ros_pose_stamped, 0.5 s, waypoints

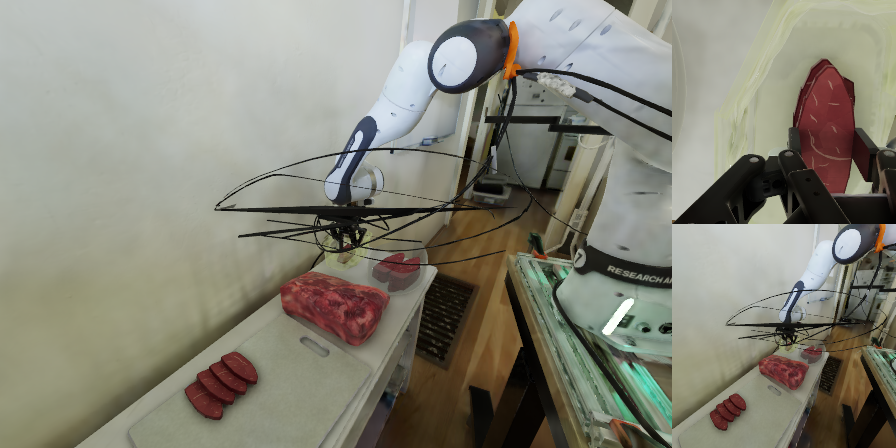R 590 -256 40, -1 -2 -100, 100 -8 -1, 42. Camera 322 562 523, 33 -85 -41, -93 -36 1
pose: {position: {x: 0.5897, y: -0.2558, z: 0.0403}, orientation: {x: 0.736, y: 0.677, z: -0.011, w: 0.001}}
gripper: {position: 0.0418}

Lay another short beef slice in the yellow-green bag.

pose: {position: {x: 0.5920, y: -0.2560, z: 0.0353}, orientation: {x: 0.738, y: 0.675, z: -0.001, w: 0.000}}
gripper: {position: 0.0533}
